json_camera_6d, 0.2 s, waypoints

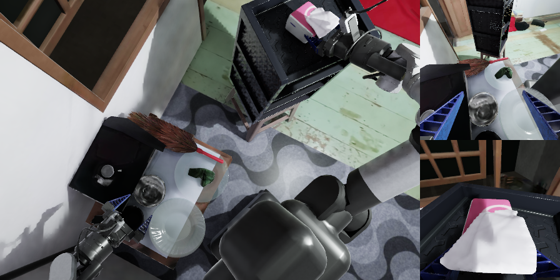R 329 -357 973, -67 -59 45, 70 -71 11, 74. L -241 227 1049, 58 -56 59, 74 66 -10, 103. Camera 1362, 0 -15 -99
{"right": {"position": [0.329, -0.357, 0.973], "rotation": [-0.252, -0.389, -0.886, 0.701, -0.705, 0.110], "gripper": 0.074}, "left": {"position": [-0.241, 0.227, 1.049], "rotation": [0.335, -0.496, -0.801, 0.742, 0.663, -0.099], "gripper": 0.103}}

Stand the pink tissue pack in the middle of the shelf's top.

{"right": {"position": [0.329, -0.357, 0.981], "rotation": [-0.249, -0.382, -0.890, 0.701, -0.705, 0.106], "gripper": 0.033}, "left": {"position": [-0.241, 0.227, 1.049], "rotation": [0.335, -0.496, -0.801, 0.743, 0.662, -0.098], "gripper": 0.103}}
